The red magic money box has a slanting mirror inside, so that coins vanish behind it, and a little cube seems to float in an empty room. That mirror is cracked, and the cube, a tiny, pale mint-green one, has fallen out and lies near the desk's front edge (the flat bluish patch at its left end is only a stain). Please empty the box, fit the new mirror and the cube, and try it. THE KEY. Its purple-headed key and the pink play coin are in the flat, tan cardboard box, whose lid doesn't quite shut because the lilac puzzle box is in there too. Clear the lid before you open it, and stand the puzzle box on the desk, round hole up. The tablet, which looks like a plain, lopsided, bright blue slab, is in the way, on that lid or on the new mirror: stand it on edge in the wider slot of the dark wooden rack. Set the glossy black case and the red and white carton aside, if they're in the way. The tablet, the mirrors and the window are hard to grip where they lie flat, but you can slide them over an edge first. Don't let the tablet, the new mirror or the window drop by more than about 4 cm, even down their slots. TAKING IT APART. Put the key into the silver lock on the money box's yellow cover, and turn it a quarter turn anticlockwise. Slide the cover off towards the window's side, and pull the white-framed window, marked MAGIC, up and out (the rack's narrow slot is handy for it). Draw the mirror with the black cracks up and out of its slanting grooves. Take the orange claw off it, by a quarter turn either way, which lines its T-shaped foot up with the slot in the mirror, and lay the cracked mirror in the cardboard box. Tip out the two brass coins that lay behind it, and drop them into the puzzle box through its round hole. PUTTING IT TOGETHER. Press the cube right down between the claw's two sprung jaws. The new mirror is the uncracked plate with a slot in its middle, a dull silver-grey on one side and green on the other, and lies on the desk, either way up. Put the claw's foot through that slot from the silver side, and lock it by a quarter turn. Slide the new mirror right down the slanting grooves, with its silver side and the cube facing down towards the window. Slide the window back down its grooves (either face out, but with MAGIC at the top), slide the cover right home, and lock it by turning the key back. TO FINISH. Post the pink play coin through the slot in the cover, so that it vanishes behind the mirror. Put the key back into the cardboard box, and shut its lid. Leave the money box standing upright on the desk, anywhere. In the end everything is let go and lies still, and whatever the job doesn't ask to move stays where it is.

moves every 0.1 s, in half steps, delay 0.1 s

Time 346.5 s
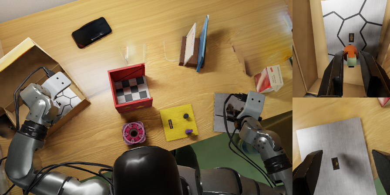C579 R577729286509583555596508473061e587678222 L427720287494599510572511431017e429670241

R517474507520504514494e488514465
R521480498519506518494
R528482493521508520500
R526484490523508520500
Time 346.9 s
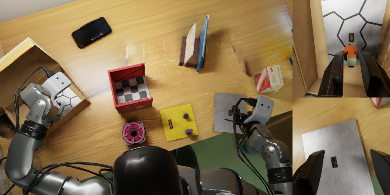C579 R579727284500578563593524471056e584680213 L427720287494599510572511431017e429670241

R526484490522508522500
R524484490521508520500
R524486488520508522495
R525488486522510524495
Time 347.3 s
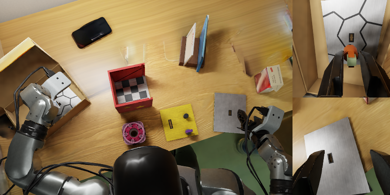C579 R582726280492570571587540470054e581680206 L427720287494599510572511431017e429670241

R525490486521510520500
R523490486521512520500
R522492481520512522500
R521492483517510519500
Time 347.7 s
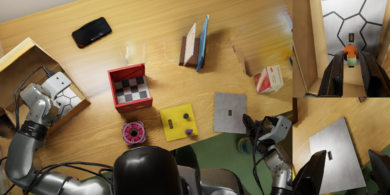C579 R584726277487562577579554470052e578681202 L427720287494599510572511431017e429670241

R522494481517510521495
R520496477520512524495e480514486
R520498479517512521500e482516489
R516500478517512521500
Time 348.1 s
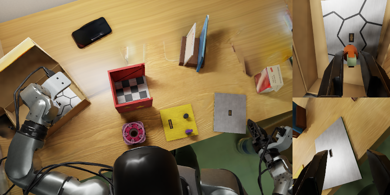C579 R586727273483552583567568471047e575683200 L427720287494599510572511431017e429670241

R514498478518512524500
R514500480517512519500
R510502479517510521495
R508504477520512524495
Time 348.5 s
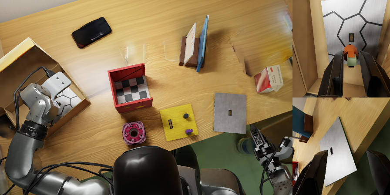C579 R588728269481541589554581475045e572686199 L427720287494599510572511431017e429670241

R509504481515510519500
R505506483515512519500
R501508482517512521500
R503506482517512521500
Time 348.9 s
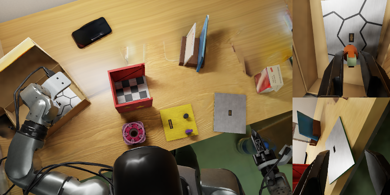C579 R588729266481531593541589479043e570688199 L427720287494599510572511431017e429670241

R501508484513510519495
R497508485513510519495
R495508485513510519500
R498506487510508514500
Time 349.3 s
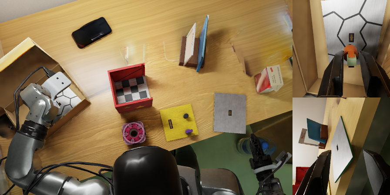C579 R586732263484519597526595485038e568691200 L427720287494599510572511431017e429670241

R498504487510506512500
R496504489510506512500
R496506489508508512500
R495506491506506509500
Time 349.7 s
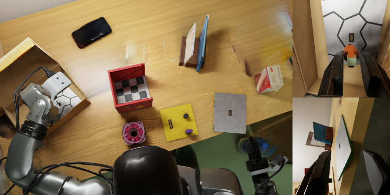C579 R585733262486513598517598490038e567693200 L427720287494599510572511431017e429670241

R495504493507506507500
R497504493507506507500
R499502494505504505500
R501502494503504505500
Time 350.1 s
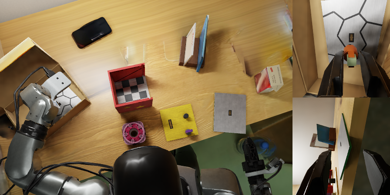C579 R584734261487509599512599492038e566695201 L427720287494599510572511431017e429670241

R499504494503504505500
R497504493505504505500
R497504493505504505500
R497504493505504505500
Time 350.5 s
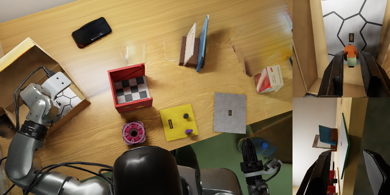C579 R583735261489506599507600495038e565696202 L427720287494599510572511431017e429670241

R497502493505504505500
R497504493505504505500
R497504493505504505500
R495504493503504507500
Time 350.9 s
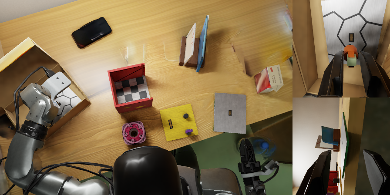C579 R582735260490503599504600498038e565697202 L427720287494599510572511431017e429670241

R495504491503504507500
R497502493503504505500
R501502496
R503500496
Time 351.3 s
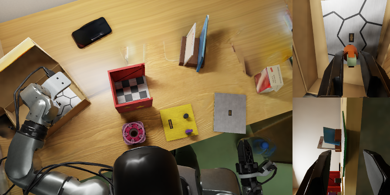C579 R581736260492501600500600499038e564698203 L427720287494599510572511431017e429670241

R503498496
R503498496
R503498496
R503498496
R503498496
R503498496
R503498496
R503498496
R503500496
hold
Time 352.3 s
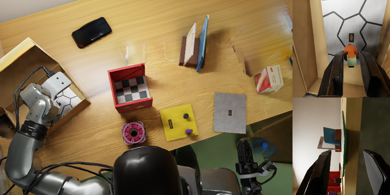C579 R581736260492501600500600499038e564698203 L427720287494599510572511431017e429670241

hold
hold
R502498511
R500498522
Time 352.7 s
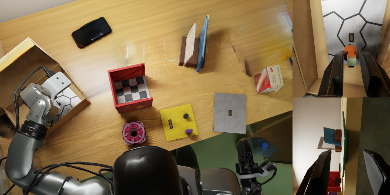C579 R581736260492501600500600499038e564698203 L427720287494599510572511431017e429670241

R498498532
R498496534
R500496524
R500496522
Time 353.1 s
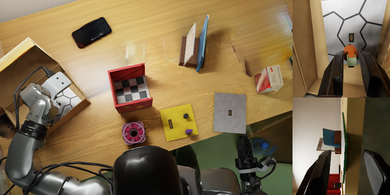C579 R581736264492501600500600499038e564699204 L427720287494599510572511431017e429670241

R500498522
R500498522
R500498514
R501496508
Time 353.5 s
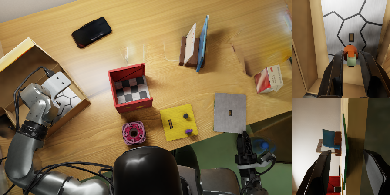C579 R581736267492501600500600499038e564699205 L427720287494599510572511431017e429670241

R499496506502500498462
R499498504502500498462
R501498504500500498477
R499498504
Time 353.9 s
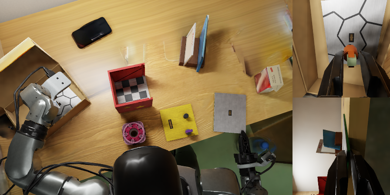C579 R581735267493500600500600500004e564699205 L427720287494599510572511432017e429670241

R499500504
hold
R503500496500502500497
R506500491500506500497
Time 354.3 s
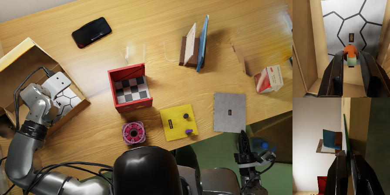C579 R580735268493500600500600500004e564699205 L427720287494599510572511432017e429670241

R507500485500506500497
R509500485500506498497
R508500489500506498497
R506500489
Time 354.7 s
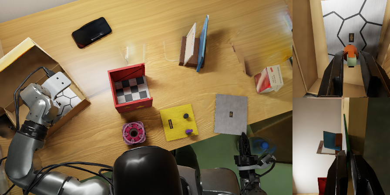C579 R581736266496500600500600500004e563699204 L427720287494599510572511432017e429670241

R506500489500504500497
R506500489498504500497
R506500491
R506500491500504500497
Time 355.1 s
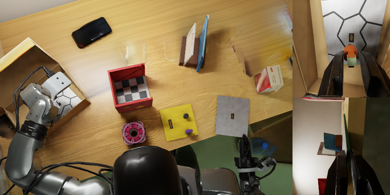C579 R582735264498500600500600500004e562699203 L427720287494599510572511432017e429670241

R505500493
R506500491500504500497
R504500491498504498497
R506500491
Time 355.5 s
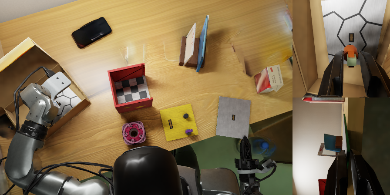C579 R582735263499500600500600500004e562699203 L427720287494599510572511432017e429670241

R505500493500504498497
R505500493500504500497
R506500491
R506500489498504500497
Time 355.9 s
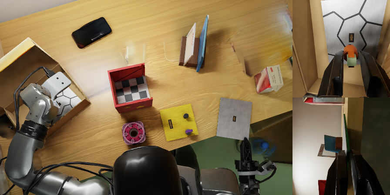C579 R583736261501500600500600500004e561698202 L427720287494599510572511432017e429670241

R505500493
R505500495
hold
hold
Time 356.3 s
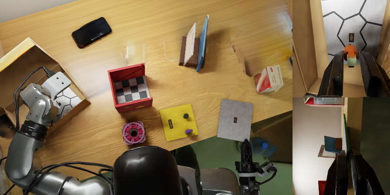C579 R583735260503500600500600500004e561698201 L427720287494599510572511432017e429670241

hold
R502500498500502500521
R502500498500502500521
R500500500500502500515
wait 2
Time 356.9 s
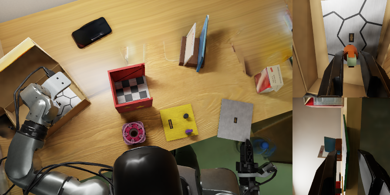C579 R583736260504501600500600499024e561698201 L427720287494599510572511432017e429670241

hold
hold
R489498504500492498500
R476500508500486498500
R468500509500482500500
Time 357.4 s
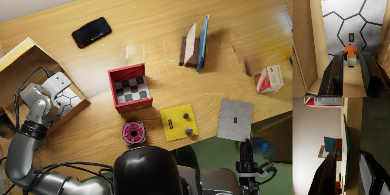C579 R582735261501500600501600500024e561698201 L427720287494599510572511432017e429670241

R464500510500480500500
R464500510500480500500
R466500510500480500500
R474500508500484500500
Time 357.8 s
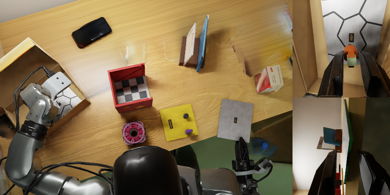C579 R578735262492500600501600500024e561698201 L427720287494599510572511432017e429670241

R480500509500488500500
R484500509502492500500
R487500516502494500500
R489500518
